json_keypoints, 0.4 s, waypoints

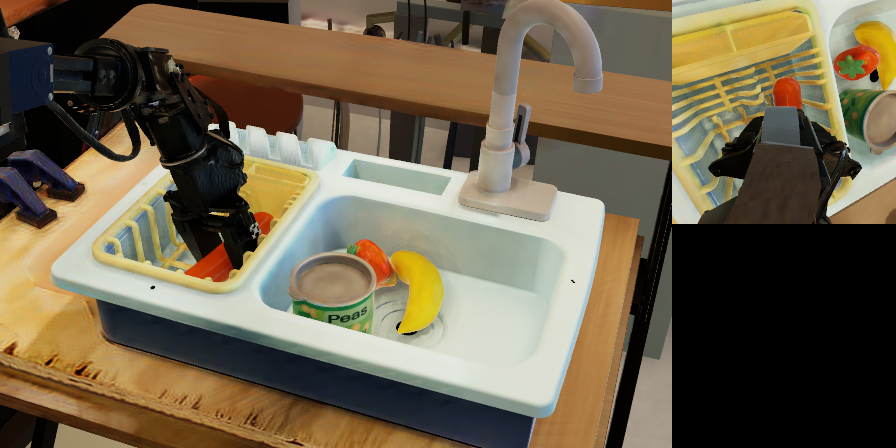R 350 4 58, 4 -31 -95, -28 -91 29, 37. Camera -172 -312 513, 76 31 -58, 38 -92 0
{"arm": {"points": [345.3, 41.3, 171.8, 358.2, 29.6, 49.7, 342.1, -22.4, 66.3]}}

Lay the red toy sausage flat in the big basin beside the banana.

{"arm": {"points": [345.7, 38.8, 171.8, 357.8, 24.3, 50.7, 343.0, -22.1, 65.4]}}
